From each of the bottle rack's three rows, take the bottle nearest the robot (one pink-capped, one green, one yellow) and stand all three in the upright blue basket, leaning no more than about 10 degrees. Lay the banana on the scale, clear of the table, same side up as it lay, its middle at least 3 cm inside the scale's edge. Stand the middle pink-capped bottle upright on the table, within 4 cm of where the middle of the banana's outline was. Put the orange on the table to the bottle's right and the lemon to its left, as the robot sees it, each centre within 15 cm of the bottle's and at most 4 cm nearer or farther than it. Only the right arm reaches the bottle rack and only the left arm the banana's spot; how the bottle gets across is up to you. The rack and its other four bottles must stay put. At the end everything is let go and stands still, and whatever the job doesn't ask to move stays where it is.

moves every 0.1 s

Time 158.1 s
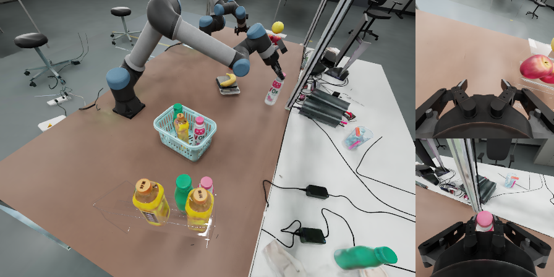C551 R612627474571571499498500400036 L595661702531576557594482472085

R513508619500483500490
R507511677500475500490
R502510642500480500490
R500508608500485501490
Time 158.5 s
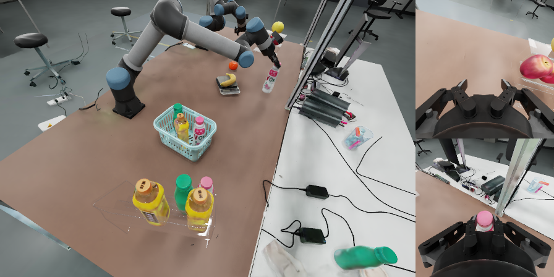C551 R615629508570571511515500401036 L595661702531576557594482472085

R489511645500480501490
R489509612500484500490
R474512662500477500490
R477510629500482500490
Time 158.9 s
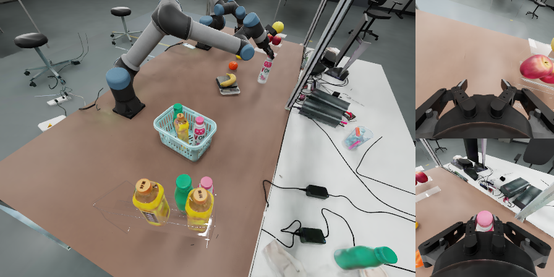C551 R612630539567571521530500405036 L595661702531576557594482472085

R461513663500477500490
R468511625500483500490
R452513649500479500490
R461511613500484500490
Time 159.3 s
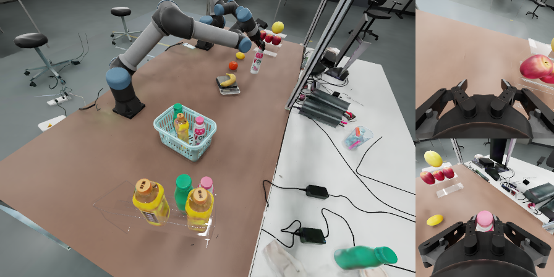C551 R603632573563571532545500411036 L595661702531576557594482472085

R448513630500481500490
R459511597500486500490
R449512608500484500490
R444512608499484500490
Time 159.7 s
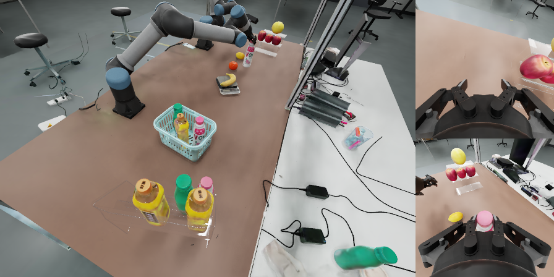C551 R592634600558571540556500417036 L595661702531576557594482472085

R443512603499485500490
R452511583499488500490
R466508557500491500490
R480507534500495500490
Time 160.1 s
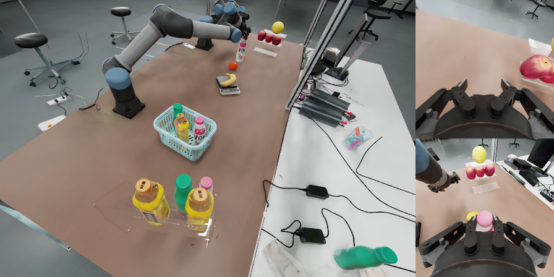C551 R580636621554571546565500424036 L595661702531576557594482472085

R490505518
R496505509
R498504504
R500504502
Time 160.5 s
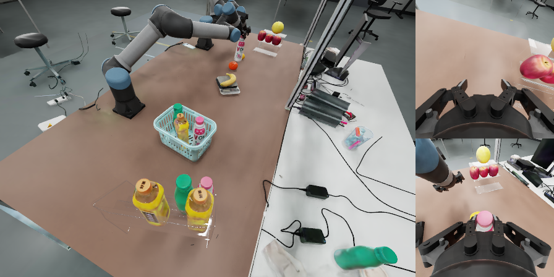C551 R578637624553571546566500425036 L595661702531576557594482472085

R500503501
R501502501
hold
hold
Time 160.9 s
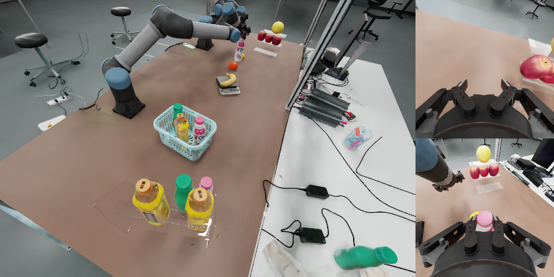C551 R578637624553571547566500425036 L595661702531576557594482472085

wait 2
R500506499
R500512499
R500518499
R500517499
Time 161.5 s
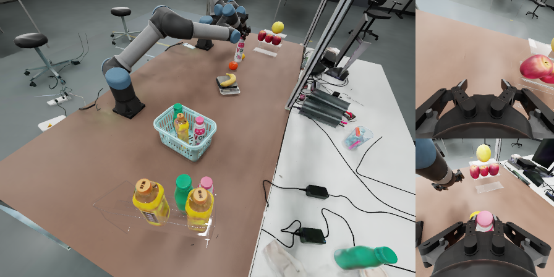C551 R578639624553571547566500425036 L595661702531576557594482472085

R500515499
R500512499
R500509499
R500507499
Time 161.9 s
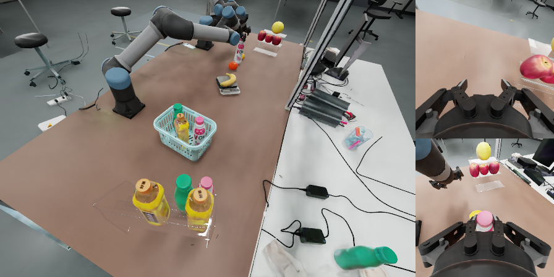C551 R578642624553571547566500425036 L595661702531576557594482472085

R500506499500500501540
R499505499500500501540
R499504499500500500540
R500502499500500500540
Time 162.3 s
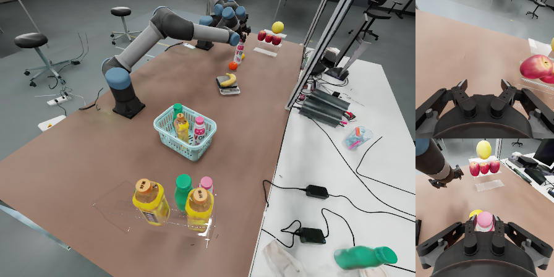C551 R578643624553571547566500425048 L595661702531576557594482472085

R499495498500500500540
R498489496500500500529
R496483495500500500513
R495477494500500500509
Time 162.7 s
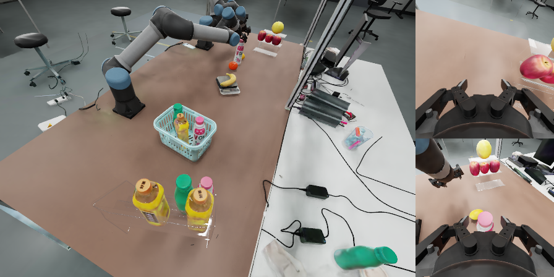C551 R577643624553571547566500425081 L595661702531576557594482472085

R495472494500500500506
R495470494
R494469494
R494469494
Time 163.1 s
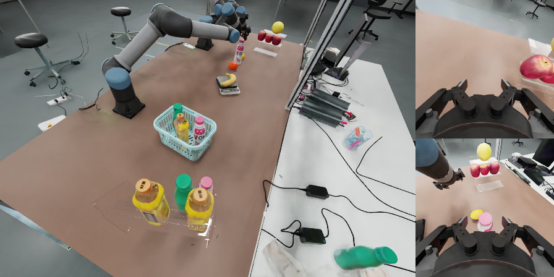C551 R576638623552571547566500425085 L595661702531576557594482472085

R496474495
R497480496
R498485497
R499488497
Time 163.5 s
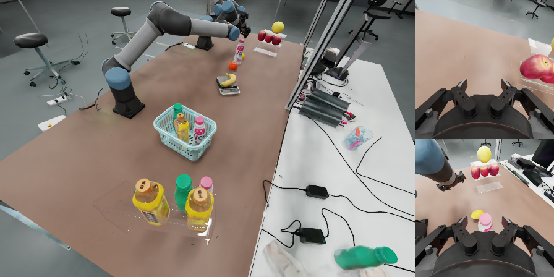C551 R575634622552571547566500425085 L595661702531576557594482472085

R500490498
R500491498
R500492498
R500494499
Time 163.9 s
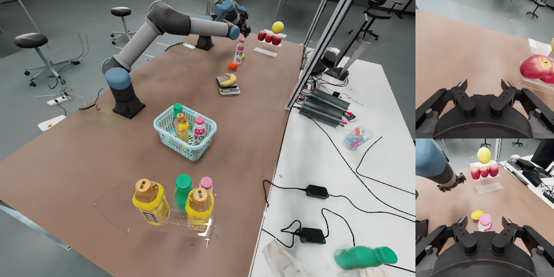C551 R575633622552571547566500425085 L595661702531576557594482472085

R500496499
hold
hold
hold
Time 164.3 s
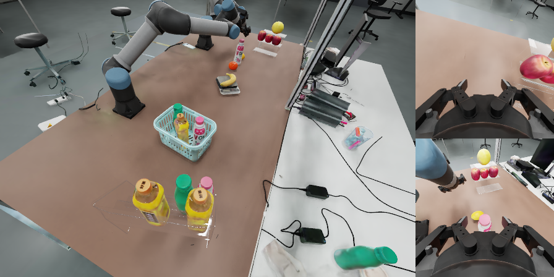C551 R575631621553571547566500425085 L595661702531576557594482472085

R500502501
R500502501
R500502501
R500502501
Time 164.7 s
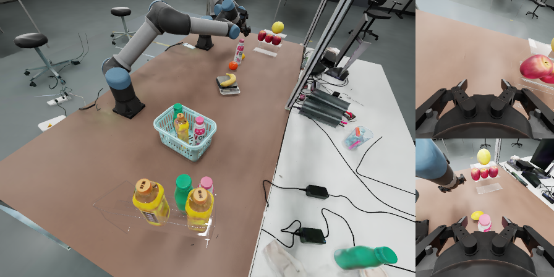C551 R575631621553571547566500425085 L595661702531576557594482472085

R500502501
R500502501
R500502501
R500502501
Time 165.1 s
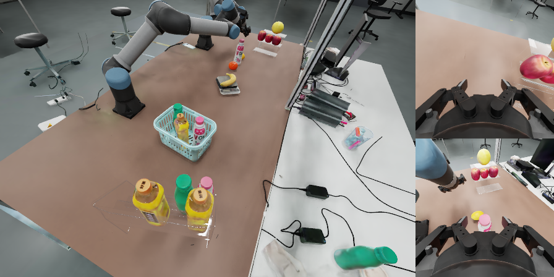C551 R575631621553571547566500425085 L595661702531576557594482472085

R500502500
hold
hold
hold
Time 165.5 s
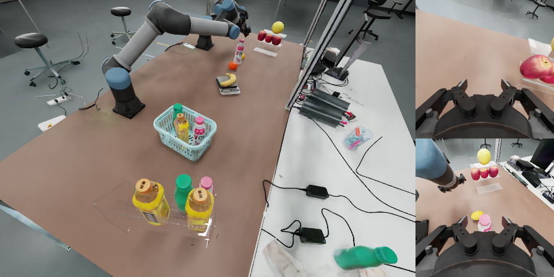C551 R575632622553571547566500425085 L595661702531576557594482472085

done
